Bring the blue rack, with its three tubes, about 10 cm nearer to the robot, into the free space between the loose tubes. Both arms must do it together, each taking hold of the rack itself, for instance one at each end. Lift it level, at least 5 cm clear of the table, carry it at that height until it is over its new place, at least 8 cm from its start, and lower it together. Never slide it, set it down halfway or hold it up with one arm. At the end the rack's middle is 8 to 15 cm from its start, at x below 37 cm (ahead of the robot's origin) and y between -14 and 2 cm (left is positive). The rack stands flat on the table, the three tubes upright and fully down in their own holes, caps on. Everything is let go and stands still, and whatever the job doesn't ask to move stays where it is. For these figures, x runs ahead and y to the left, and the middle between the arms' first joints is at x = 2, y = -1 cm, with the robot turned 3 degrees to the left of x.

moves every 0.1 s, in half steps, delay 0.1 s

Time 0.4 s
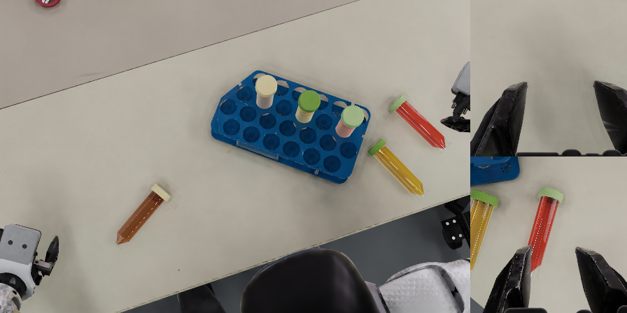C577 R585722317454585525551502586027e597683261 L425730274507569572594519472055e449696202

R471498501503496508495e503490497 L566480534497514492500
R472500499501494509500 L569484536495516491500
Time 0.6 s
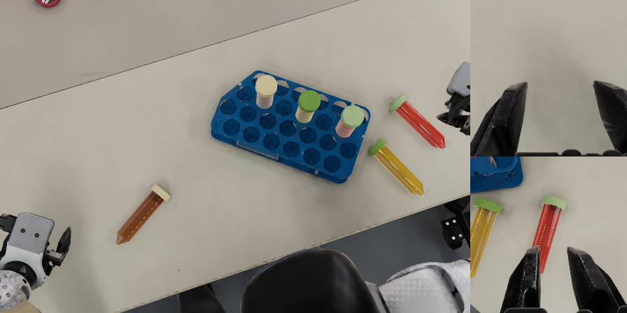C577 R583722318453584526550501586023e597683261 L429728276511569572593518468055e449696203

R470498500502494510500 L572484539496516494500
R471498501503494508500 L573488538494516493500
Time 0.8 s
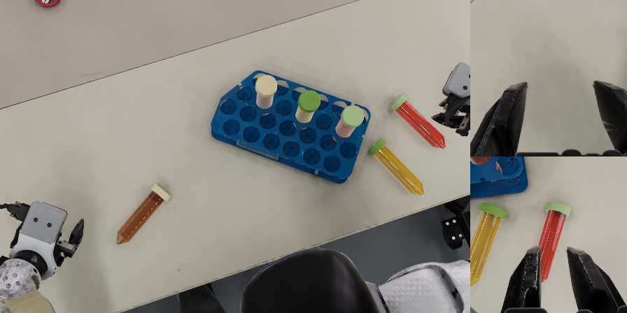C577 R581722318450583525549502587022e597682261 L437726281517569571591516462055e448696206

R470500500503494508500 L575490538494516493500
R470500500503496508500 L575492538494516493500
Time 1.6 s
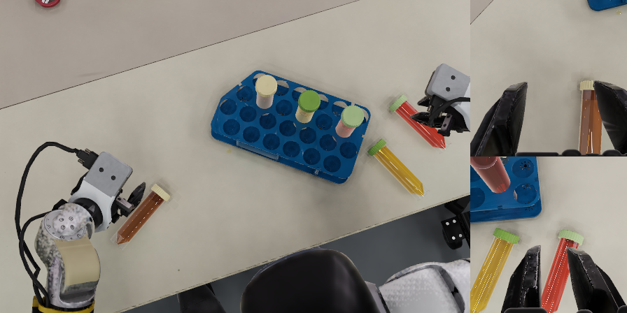C577 R572722318442578525543503590022e597685261 L463721296536569563582510443055e446697224

R470502500502494510500 L573508538493516495500
R470502500502494510500 L571508539493516495500
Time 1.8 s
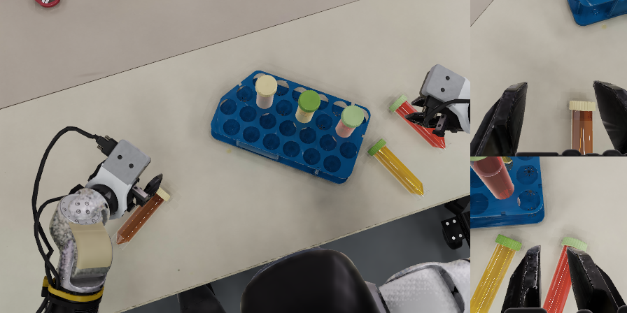C577 R569722318440576525542503591022e596685261 L470721299541569560578507438055e447697230

R470502500502494510500 L571506539493516495500
R469504502502494510500 L568508540493516497500
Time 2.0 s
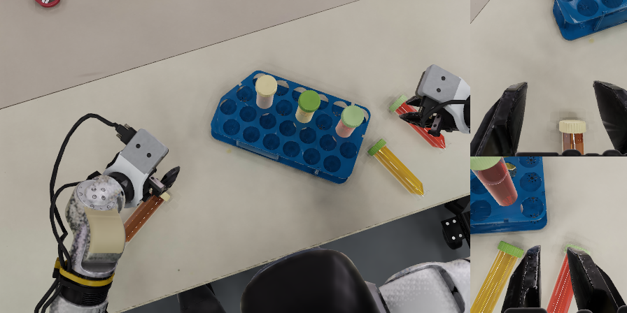C577 R568723318439575524541504591022e596685262 L476721301544569557576505435055e449697234

R469504502502496510500 L567510541494516498500
R471506501501496507500 L563510540494514498500
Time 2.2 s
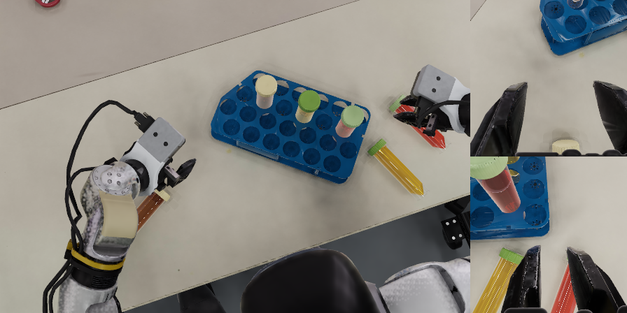C577 R565723318436573524539504592022e596686262 L482721305548569553572503431055e451697239

R478504500502496505500 L542508529498510499500
R482504501502496505500 L535506526500508500500
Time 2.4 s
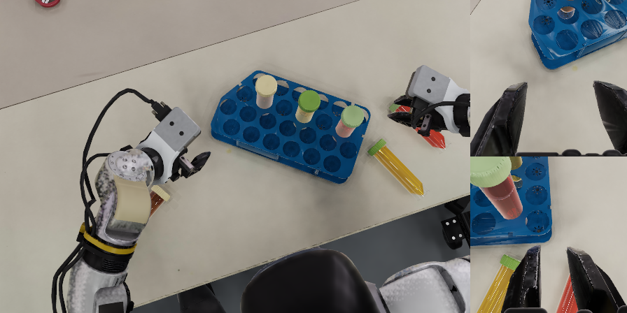C577 R563724319435572524538504592022e595687262 L488722308552570550569500427055e454697244

R482504501502496505500 L535506526500508500500
R484504502502496505500 L538502527500510500500
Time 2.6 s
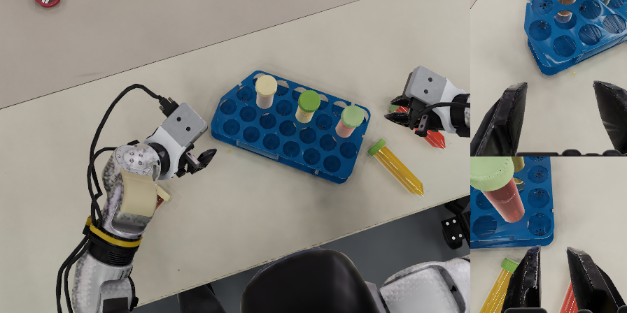C577 R562724319433571523537504593022e595688263 L491723310554569548567499426055e456697246

R488504502 L531502524500508500500
R491504501 L525502517502508501500
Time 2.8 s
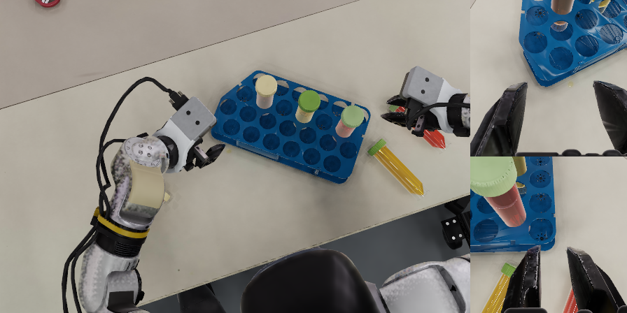C577 R561724319433570523536504593022e595688263 L494724312555570547566499425055e457697248

R491504501501500503500 L522502514502506501500
R491504501 L520500515502506501500
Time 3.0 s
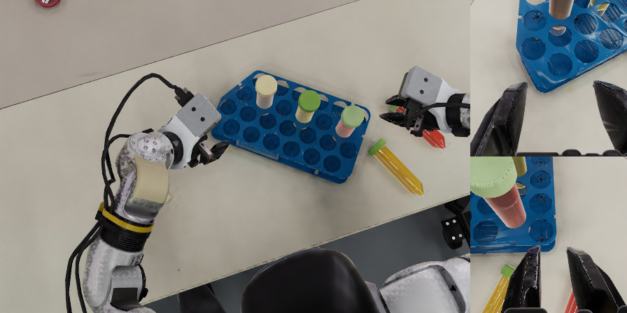C577 R561725319433570523536504593022e595689263 L495724312555569546565498424055e458697249

R490504502500498504500 L520498515502506501500
R490502502 L520500515502506501500
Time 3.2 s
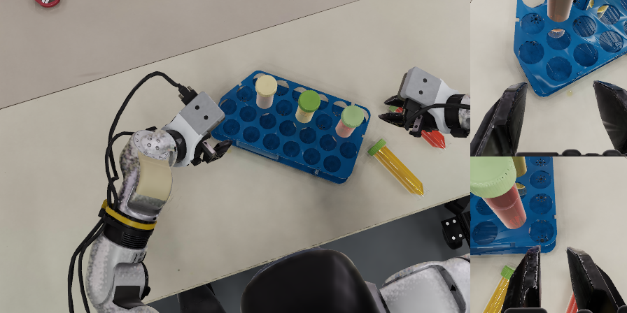C577 R560725319432569523536504593022e594689263 L496725313556569545564498423055e459696250

R493502501 L521500513502506501500
R494504499 L517498511502506501500
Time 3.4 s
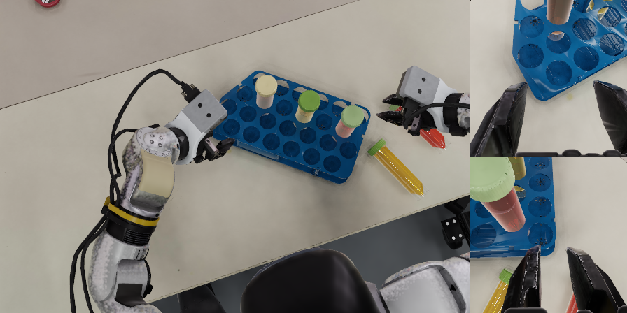C577 R560725319432569523536504593022e594690263 L497726314557569544563498423055e460696251

R496502500 L511496509
R496502500 L508494506
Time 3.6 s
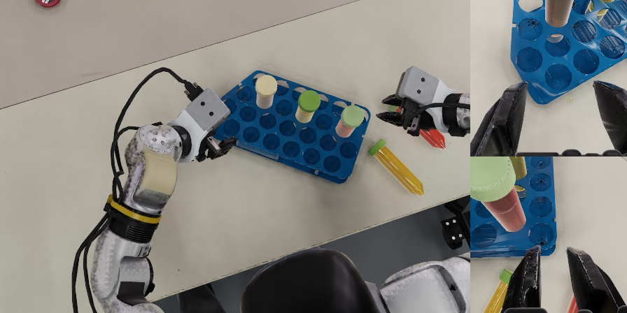C577 R560725319431569523536504593022e594690263 L498726314557569544563497422055e460696252

L509494504
L509492504
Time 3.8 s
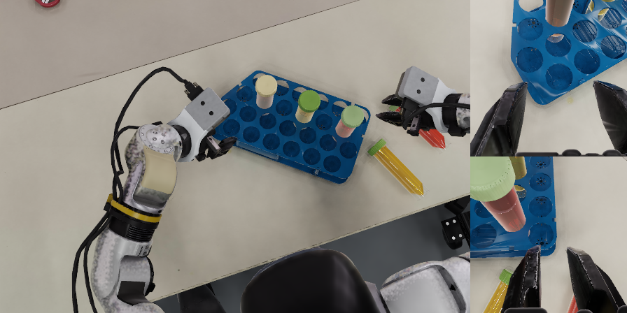C577 R559726319431569523536505593022e594690263 L498726315557569544563497422055e460696252

L509492504
L507494503
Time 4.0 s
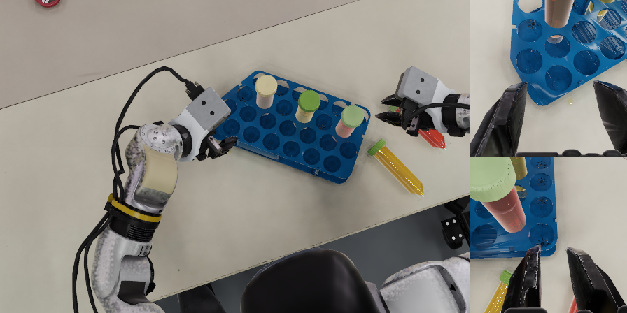C577 R559726319431569523536505593022e594690263 L498726315557569544563498422055e461696252

L506496502
L504496502
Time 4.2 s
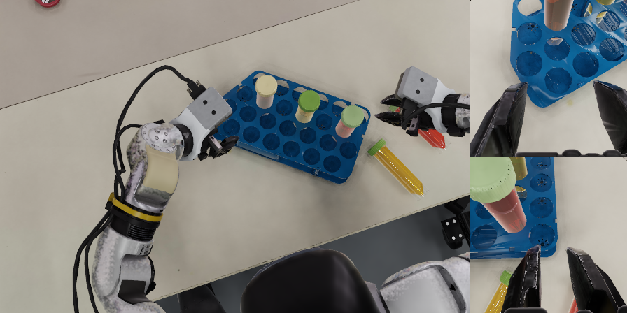C577 R559726319431569523536505593022e594690263 L499726315557569544562498422055e461696252

hold
hold
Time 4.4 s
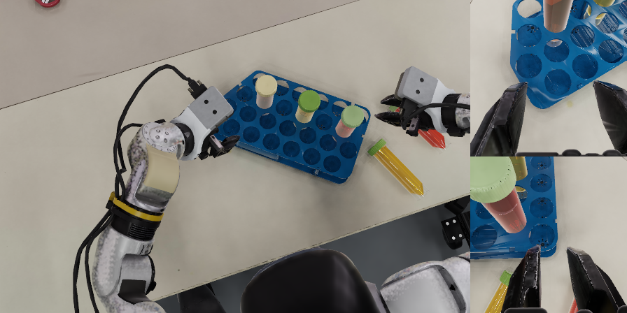C577 R559726319431569523536505593022e594690263 L499725315557569544562499421055e461696252

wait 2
R491508505 L509510508
R482518512 L520522515
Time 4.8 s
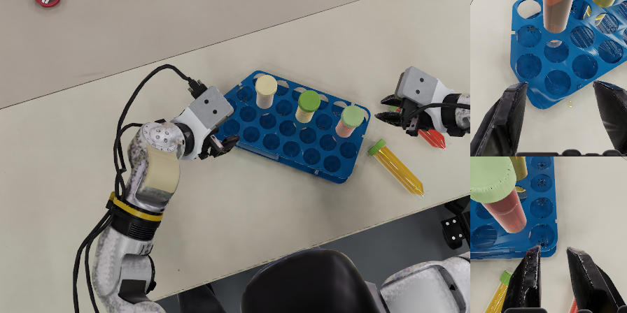C577 R559726319431569523536505593022e594690264 L499725315557569544562499421055e461696253

R479528513 L520532519
R485532511 L516532520
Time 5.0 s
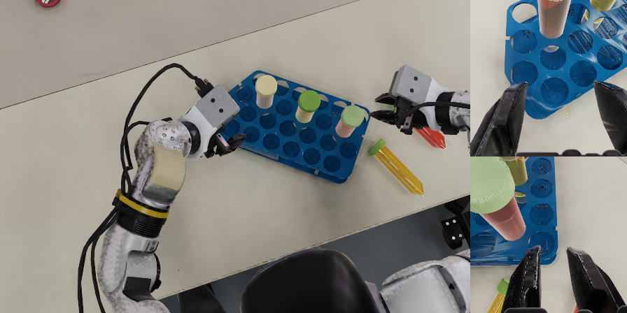C577 R556727321430568523535504594022e592692265 L503728317558569543561498421055e464697254

R492526508 L507522514
R493520506499500497500 L506520511
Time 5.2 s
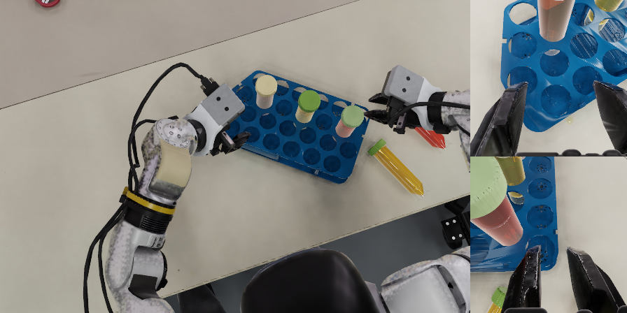C577 R555729321430568523535505594022e591693266 L504730318558569543561498421055e465697254

R494518504 L504518510
R492518503 L507518509
